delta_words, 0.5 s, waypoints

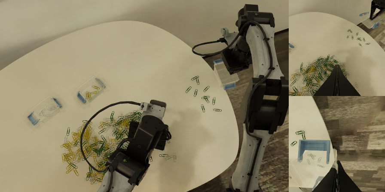R 287 1026 502, -9 99 -10, 96 11 27, 2. L 28 944 305, 24 65 72, 96 -5 -27, 0. Camera 1100, 0 93 37, 100 0 0

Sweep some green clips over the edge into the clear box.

R right 20 up 10 near 6 tipaway 1 ccw 5 close 2 L right 55 down 33 away 27 tipaway 5 cw 6
